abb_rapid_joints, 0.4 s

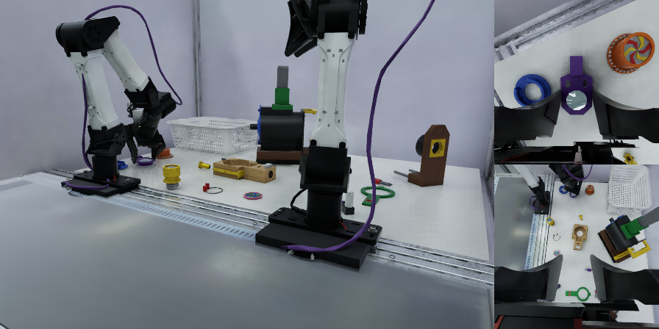R joints 11 96 120 -96 -59 -71, 268 -117 358, -2 87 -49, 100 3 3, 60. L joints 5 78 29 -17 -39 -55, 231 410 26, 25 65 -71, 93 -37 -1, 64. Camera -598 -497 284, 83 50 -23, 51 -86 0
T_ROB_R: MoveAbsJ [11.2,96.4,120.2,-95.9,-59.4,-71.5], vmax, fine, tool0;
T_ROB_R: g_MoveTo 59.8;
T_ROB_L: MoveAbsJ [4.7,77.8,28.5,-17.4,-38.7,-54.7], vmax, fine, tool0;
T_ROB_L: g_MoveTo 63.9;

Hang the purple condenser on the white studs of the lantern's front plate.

T_ROB_R: MoveAbsJ [12.1,90.7,110.2,-81.0,-55.0,-50.9], vmax, fine, tool0;
T_ROB_R: g_MoveTo 60.3;
T_ROB_L: MoveAbsJ [-2.6,73.4,38.6,-33.3,-43.9,-57.2], vmax, fine, tool0;
T_ROB_L: g_MoveTo 23.0;
